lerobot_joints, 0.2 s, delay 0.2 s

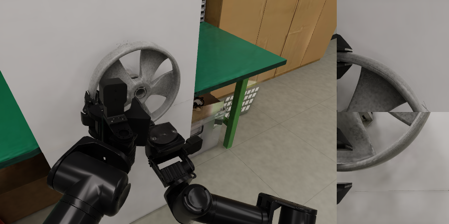R joints -34 -21 43 -92 -117 -49 -19, 687 -216 30, 99 -14 0, 1 4 -100, 47. L joints -85 9 -78 -72 74 16 52, 715 -83 198, 99 -15 4, -14 -98 -17, 14. Camera 189 81 559, 60 -49 -63, -63 -78 0
{"right_j1.pos": -34.2, "right_j2.pos": -21.5, "right_j3.pos": 43.0, "right_j4.pos": -92.2, "right_j5.pos": -117.1, "right_j6.pos": -49.0, "right_j7.pos": -18.7, "right_grip.pos": 44, "left_j1.pos": -84.6, "left_j2.pos": 8.7, "left_j3.pos": -78.5, "left_j4.pos": -71.7, "left_j5.pos": 74.1, "left_j6.pos": 15.7, "left_j7.pos": 51.8, "left_grip.pos": 14}

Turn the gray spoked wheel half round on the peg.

{"right_j1.pos": -35.9, "right_j2.pos": -20.6, "right_j3.pos": 42.8, "right_j4.pos": -89.1, "right_j5.pos": -118.4, "right_j6.pos": -47.6, "right_j7.pos": -17.1, "right_grip.pos": 43, "left_j1.pos": -84.8, "left_j2.pos": 7.6, "left_j3.pos": -78.7, "left_j4.pos": -68.8, "left_j5.pos": 73.6, "left_j6.pos": 15.2, "left_j7.pos": 50.2, "left_grip.pos": 0}
